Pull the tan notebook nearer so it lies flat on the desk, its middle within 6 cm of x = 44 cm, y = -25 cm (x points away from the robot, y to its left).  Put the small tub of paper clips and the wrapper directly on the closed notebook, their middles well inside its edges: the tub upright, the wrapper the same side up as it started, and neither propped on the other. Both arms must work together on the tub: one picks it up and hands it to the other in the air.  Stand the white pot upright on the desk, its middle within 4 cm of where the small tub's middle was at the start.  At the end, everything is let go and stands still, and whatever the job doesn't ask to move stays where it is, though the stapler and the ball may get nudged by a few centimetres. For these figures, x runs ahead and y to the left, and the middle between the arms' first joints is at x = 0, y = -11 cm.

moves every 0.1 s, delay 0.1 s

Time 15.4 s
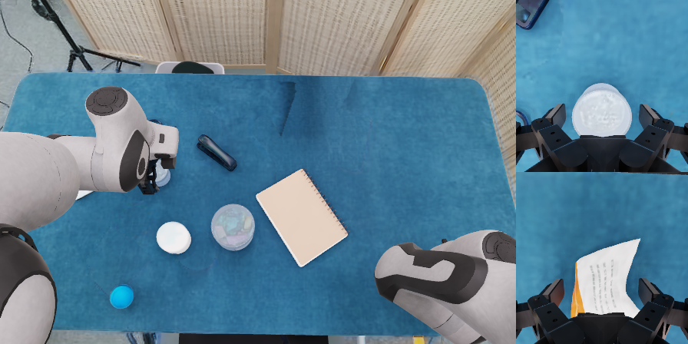C569 R592719266500600499400500496085e564559221 L438715331500600499500499400085e433573247

R502506500 L500505501
R501508500 L500507501
R501506500501500499460 L500505500500500500460
R501502501501500500460 L500501501500500500460
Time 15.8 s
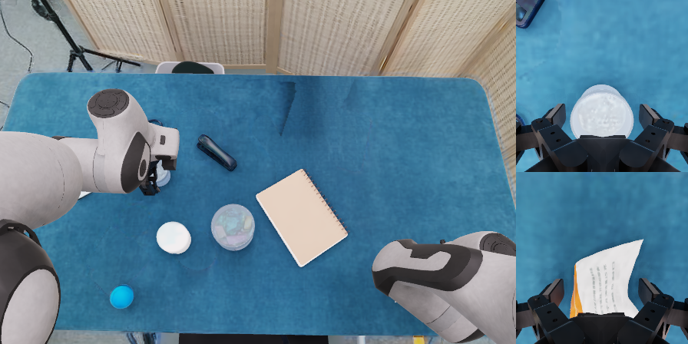C569 R592721267501600500400501496083e564560224 L438718331500600499500499400081e433574248

R501501499500500500460 L500499501500500500460
R502501499500500500460 L500500500500500500460
R500501500500500500460 L500500499500500500460
R500501499500500500460 L500500500500500500460
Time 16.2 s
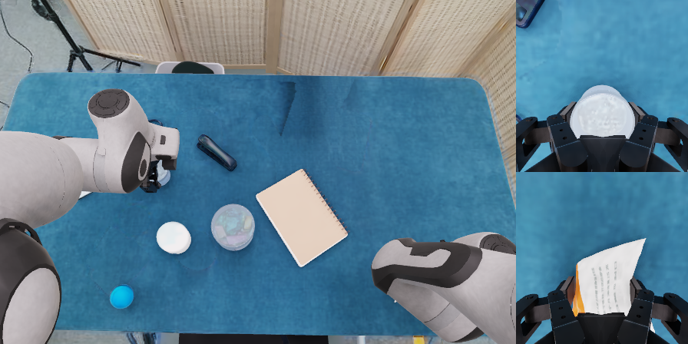C569 R592721267500600500400500497058e565560224 L438718331500600499500499400057e433574248

R501501499500500500460 L500500500500500500460
R501501499500500500460 L500500500500500500460
R498489501 L500496500500504500490
R495478503500498500490 L500492500500508500490
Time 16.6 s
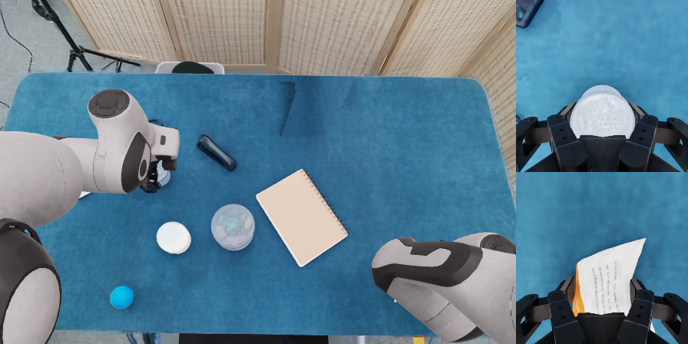C569 R592720267501600500400501496058e565559220 L438717331500600500498500400057e433573248

R487468506500497500490 L500487500500511500490
R484468507500497500490 L500486499500512499490
R481476510499497500490 L500487498500512499490
R476482515500497500490 L500488498500512500490
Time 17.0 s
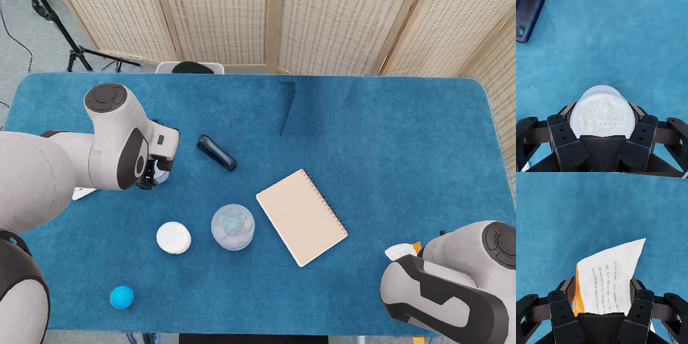C569 R587710270501600500400501492058e564555208 L438713331500600500483500402057e432572246

R471491518500497500490 L500487499499512500490
R471496517500498500490 L501487499499513500490
R472499517499498500490 L500487499500513499490
R472499519500498500490 L501488499500512499490
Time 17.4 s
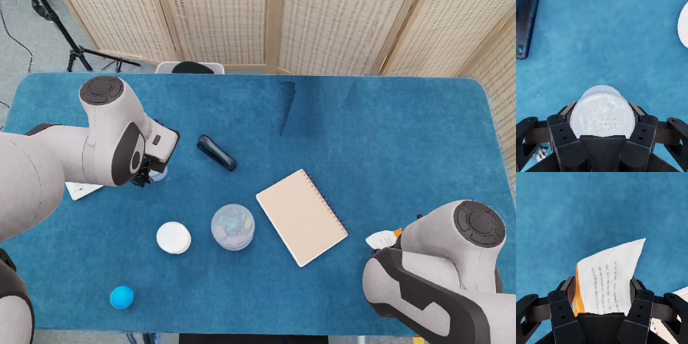C569 R576706276501600500401501487058e562555206 L438707331500600500464500407057e431569243

R471499519500498500490 L502489497500512499490
R471499518500497500490 L503489498500512500490
R471499518 L503490498500512500490
R471499518500498500490 L503491497499512500490
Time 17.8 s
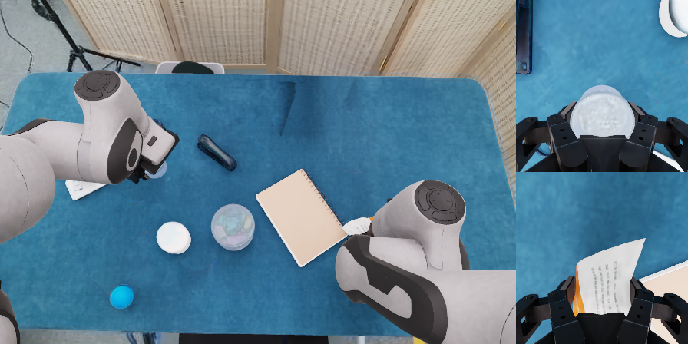C569 R564706284501600500401501483058e558555211 L439703331500600500448500415057e431567240

R471500518500497501490 L504491497499512499490
R472500518 L505491497500512500490
R472499519499498500490 L506492497500512500490
R471498519499497500490 L506493496500513500490
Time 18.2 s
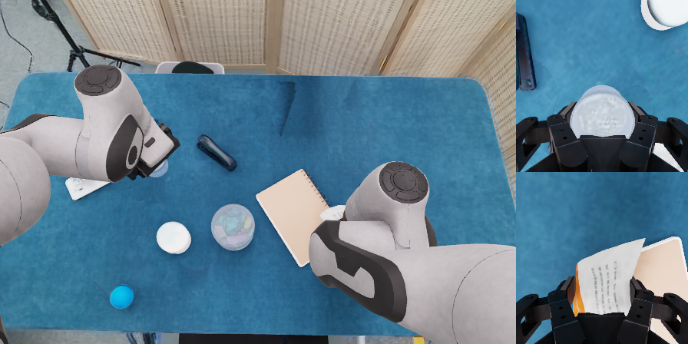C569 R552706292501600500402501479058e554557216 L441699330500600500433500425057e431566237

R471499519500497500490 L506493497499513499490
R472499518 L506493497500512499490
R472500517500498500490 L508494496500512499490
R471498518500497500490 L510495495500512500490
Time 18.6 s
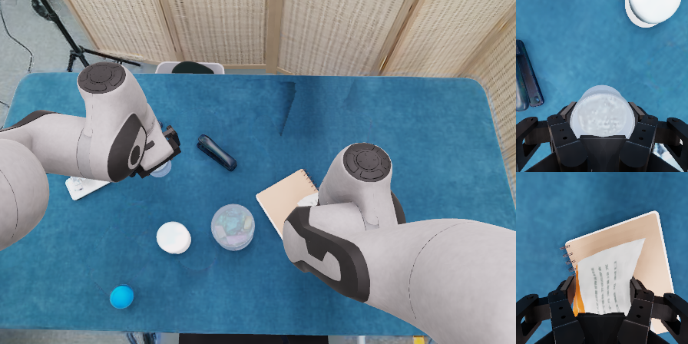C569 R538706300501600500403501475058e549559222 L444696329500600500419500441057e431564235

R472499519 L510496495499512500490
R472499518500498500490 L510496496499512500490
R484499511 L505497498500507499490
R488505508 L505498497500506499490
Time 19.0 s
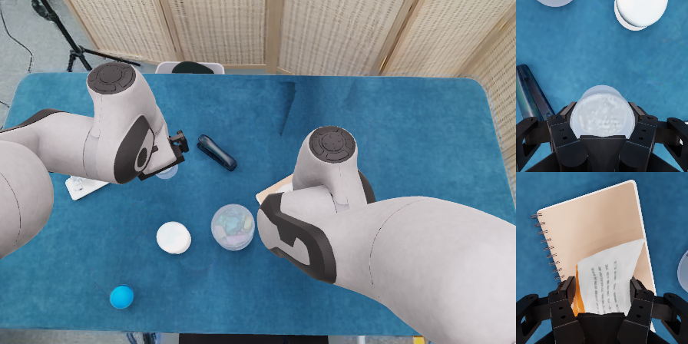C569 R528706307501600500404501472058e545562227 L448695327500600499411499454057e432563234

R490511508500500500490 L506499496500508499490
R485513510 L509498496500508500490
R489512507 L508498497500507500490
R496508504 L505498498500506500490
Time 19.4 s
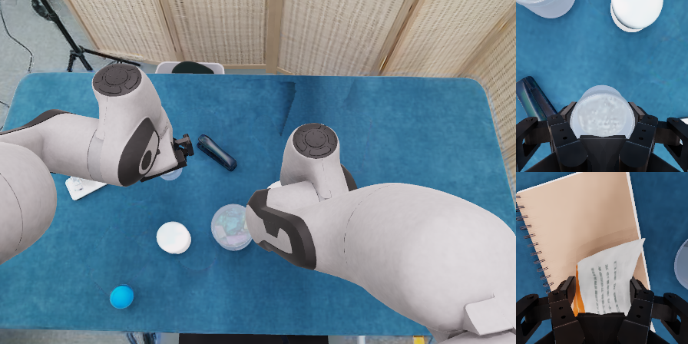C569 R523711309501600500404501471058e542565232 L451695326500600499407500463057e432563233

R499507503 L504499497500505499490
R498507503 L504499498500504499490
R498504502 L503499498500503499490
R499504502 L503499499500503500490
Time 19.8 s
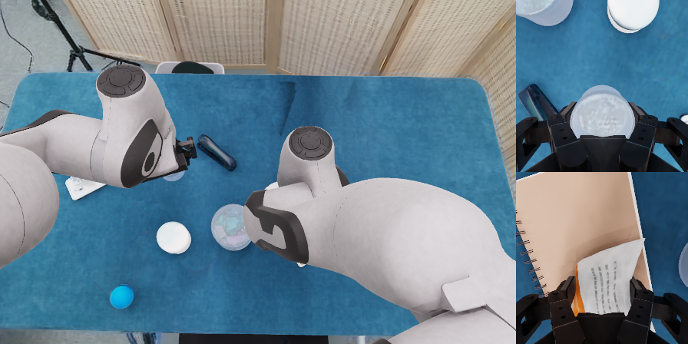C569 R523715310501600500404501471058e541567235 L452694326500600500405500470057e432563232

R499504502 L503499499500503500490
R499506502 L503499498500503500490
R500504501 L502499498
hold
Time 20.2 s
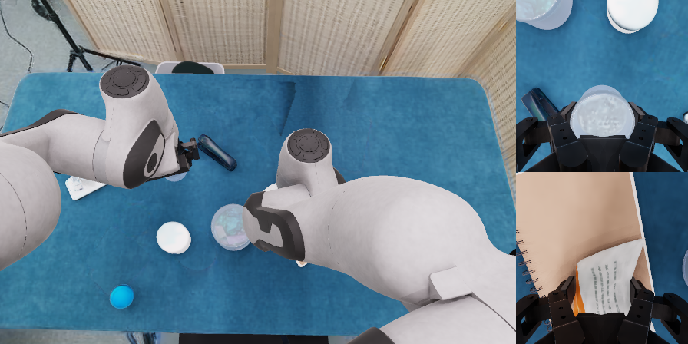C569 R522717310501600500404501471058e540568237 L453694325500600500404500473057e432563232

R500498501
R500498501
R500498501
hold
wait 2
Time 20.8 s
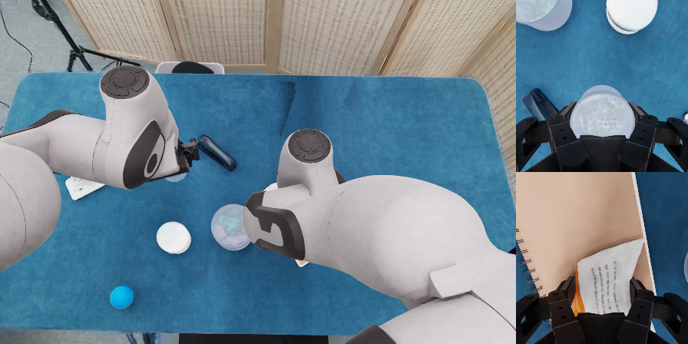C569 R522717311501600500404501471058e540568237 L453694325500600500404500474057e432563232

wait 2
R500499500499499500527 L503500500500501500490
R500499500499499500527 L507500499
R499487501500500500527 L511500499500502500490
R499476501500500500521 L513500498
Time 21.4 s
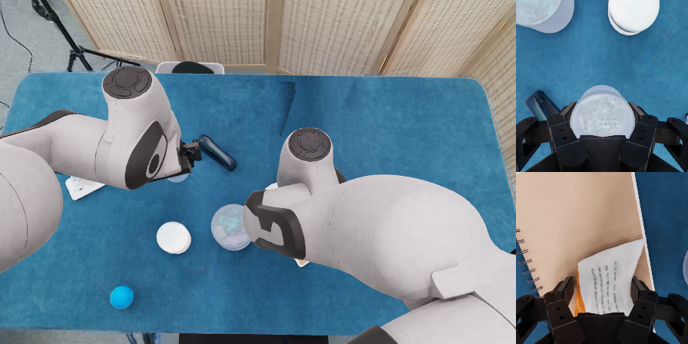C569 R522717311500600500404500471068e541567236 L455694325500600500403500475057e433563232

R499477499495505503513 L513500499500502500490
R500488498490511506505 L513500499500502500490
R499497501488513508500 L513501499500502500490
R498496503488512509500 L513501499500502500490
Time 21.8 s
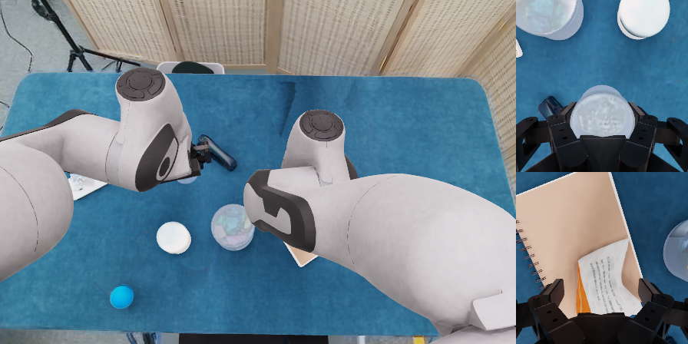C569 R522709310494599492402492482085e544565233 L461694324500600500402500478057e434563232

R496493501489512509500 L513501500500502501490
R497493501489512509500 L513501500500502501490
R498495501489512508500 L513501500
R497494502488512508500 L513501500500502500490
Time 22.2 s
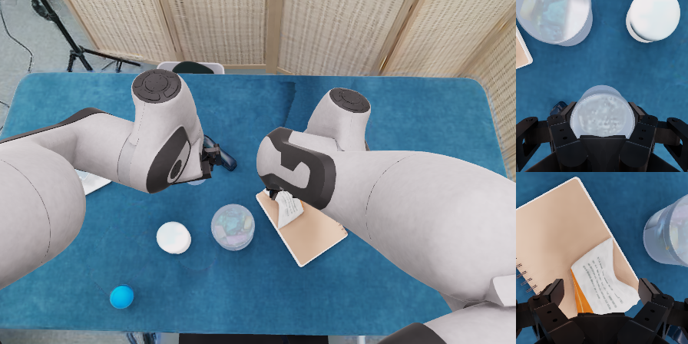C569 R521706310478595478402479504085e547566236 L466694323500600499402500481057e435563232

R497494502488512508500 L513501500
R497493502488512509500 L514501500500502500490
R497494502489513508500 L513501499500502500490
R498494502489513508500 L513501500500502501490
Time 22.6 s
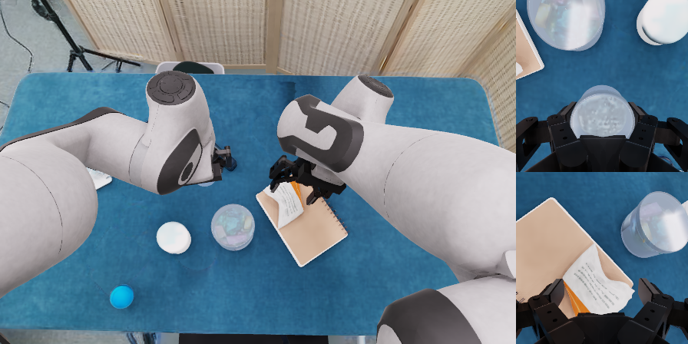C569 R520703310462587469409469527085e549569240 L472694322501600499401500485057e436563233

R497494502489512508500 L512501500500502501490
R497495503489512509500 L514501500500502501490
R497495503489512508500 L513501500500502500490
R497495503488512508500 L513501500
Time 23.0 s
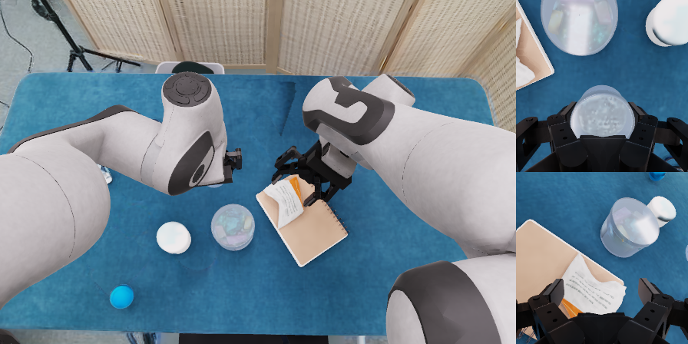C569 R519701311445575465420465549085e553572244 L477694321500600499401500488057e438564233

R496494503488512508500 L513501500500502500490
R496495504489513508500 L513501499
R497496503489513508500 L513500499500502501490
R496496503489512508500 L513500500500502501490
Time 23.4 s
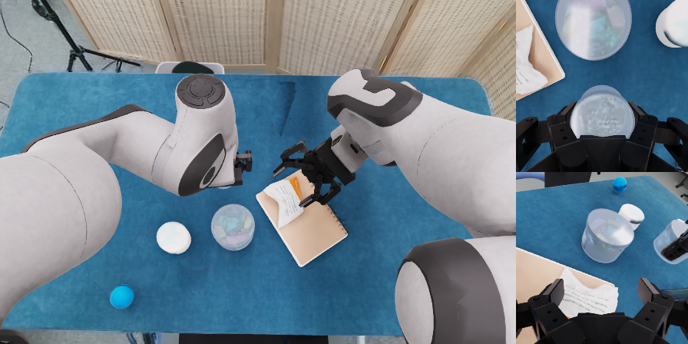C569 R517698312428560466438466571085e557575248 L483694320500600499400500491057e439564234

R496496505489512509500 L514501500500502500490
R495496505489513508500 L513502500500502500490
R495496504489513508500 L513502500
R495496504489512508500 L514501500501502501490
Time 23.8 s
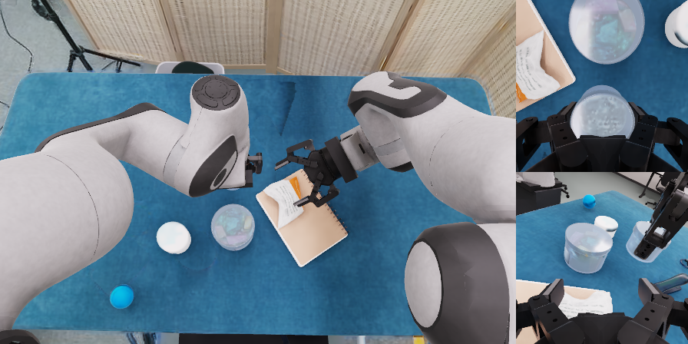C569 R515696314416547472455472585085e560578251 L488694320500600499400500494057e440565235

R495497505489512509500 L514500499500503501490
R496498505489512508500 L512501499
R497499502493507505500 L507501501
R496498501494506504500 L507501501501501500490
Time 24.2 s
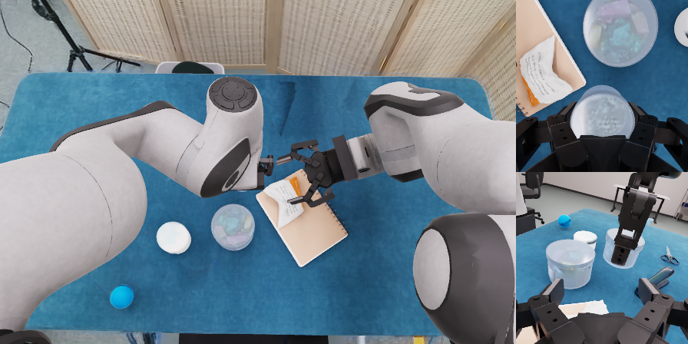C569 R514694316407533481474481595085e563580253 L493694319500600499400500497057e442565235

R496497503493508505500 L507501500
R497499503493508505500 L508501500
R498500502492509506500 L507501501500501500490
R495497505491510507500 L507501502
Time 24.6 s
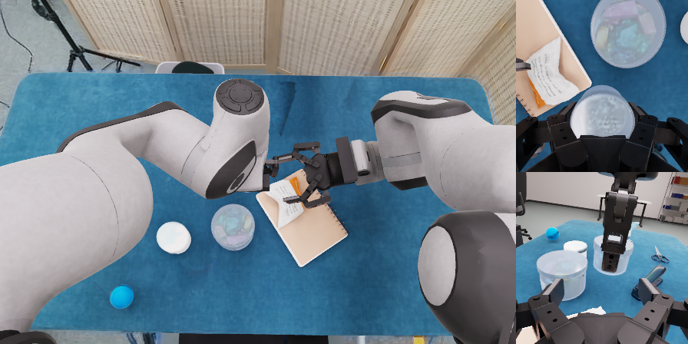C569 R512693317404525489486489598085e564580253 L496694318500600500400500498057e443566236

R497499502494508505500e496502502 L506501501
R498500501495505503500e495501502 L504501500
R497498502495505503500 L504501500500501501490
R497499501496503502500 L503501501
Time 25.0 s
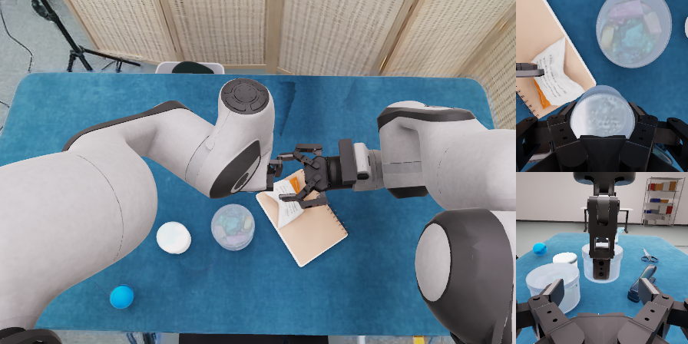C569 R511692318401517498498498600085e564581254 L498694318500600499400500500057e443566236

L502501501
L500501502
hold
hold
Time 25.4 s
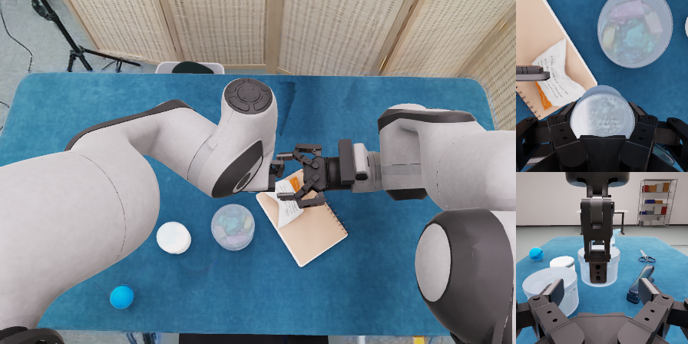C569 R510692318401516500500500600085e564581254 L498694318500600499400500500057e443566237

hold
hold
hold
hold
